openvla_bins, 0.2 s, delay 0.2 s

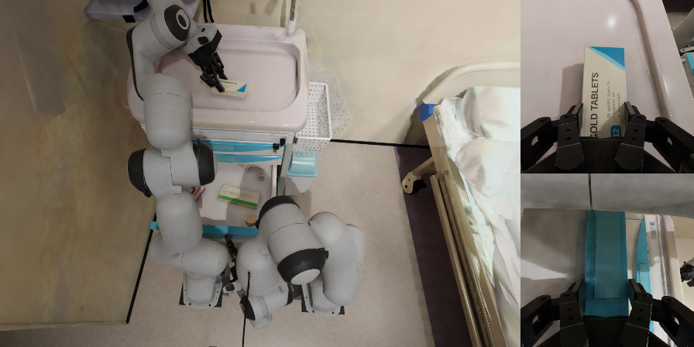R -129 259 1083, -42 -84 34, 2 -38 -92, 49. L -138 -327 993, 47 56 68, -18 82 -55, 44. Camera 1250, 2 -47 -88

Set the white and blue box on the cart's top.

128 128 128 128 128 128 26 128 129 130 128 128 128 13
